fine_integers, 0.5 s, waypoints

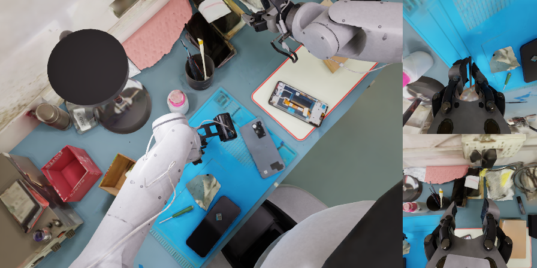R 506 -359 224, 76 0 -65, 0 -100 0, 58. L 364 -30 70, -8 -17 -98, -91 41 0, 5. Camera 271 45 998, 12 -12 -99, -69 -72 0
50642,-35943,22382,-28505,75,-13198,5843,36441,-2954,6986,16204,-24990,1509,504

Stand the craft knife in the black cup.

50637,-35930,22375,-28504,60,-13198,5964,39435,-8200,16638,20010,-19436,4668,0
